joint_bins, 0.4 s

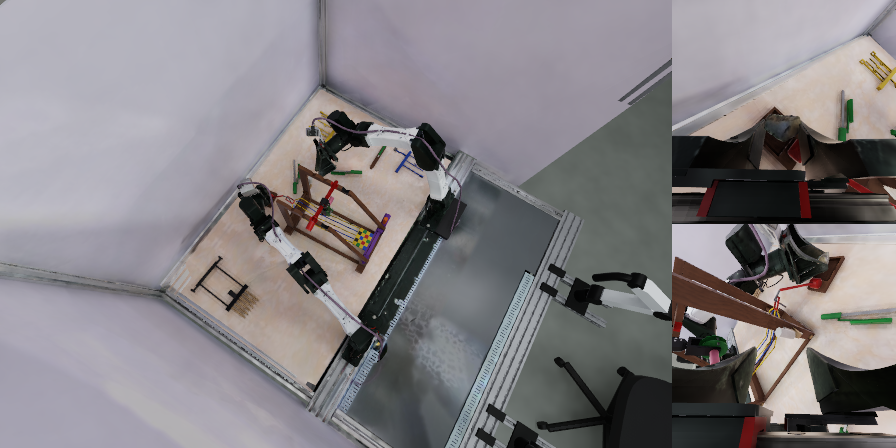R joints 4 116 88 -12 -56 11, 473 -123 173, 36 87 -34, 53 -49 -69, 79. L joints -16 159 134 4 27 -4, 669 42 55, 69 -65 -32, -62 -76 21, 49. Camera 128 300 1298, 15 -24 -96, -84 -54 1

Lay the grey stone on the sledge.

128 128 128 128 128 128 228 128 131 127 133 128 127 17
